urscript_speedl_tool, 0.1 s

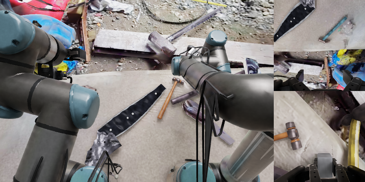R 311 913 540, 1 100 0, 68 0 73, 33. L -237 534 391, -2 89 46, -100 -1 -4, 88. Camera 942, -1 89 45, 100 1 0

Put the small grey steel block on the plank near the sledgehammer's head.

speedl(in_tool([0.063, -0.006, -0.182, 0.02, -0.03, -0.01]), a=5) # right
rq_move(255) # right
speedl(in_tool([0.000, 0.000, 0.000, 0.00, 0.00, 0.00]), a=5) # left
rq_move(0) # left
